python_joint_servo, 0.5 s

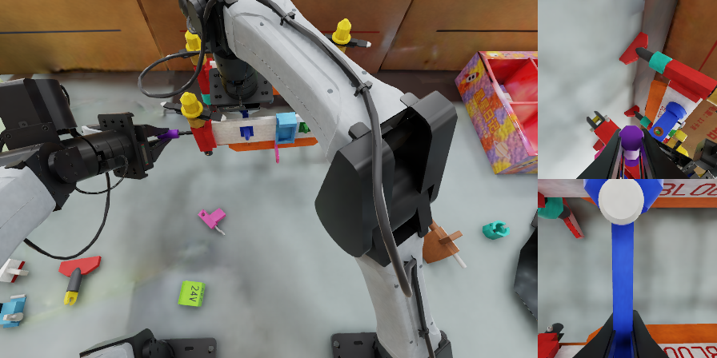R joints 32 132 132 -78 8 28, 431 42 144, 26 -1 -97, 5 -100 2, 10. L joints 15 80 49 -17 35 -81, 368 194 149, 67 -43 -61, 69 5 72, 15. Camera 80 6 553, 43 -1 -90, -3 -100 0
right.servo_j([0.558, 2.306, 2.311, -1.358, 0.140, 0.489])
right.gripper.move(0.010)
left.servo_j([0.255, 1.401, 0.853, -0.302, 0.615, -1.415])
left.gripper.move(0.015)

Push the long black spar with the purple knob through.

right.servo_j([0.558, 2.306, 2.311, -1.357, 0.140, 0.490])
right.gripper.move(0.000)
left.servo_j([0.187, 1.376, 0.820, -0.254, 0.570, -1.478])
left.gripper.move(0.000)
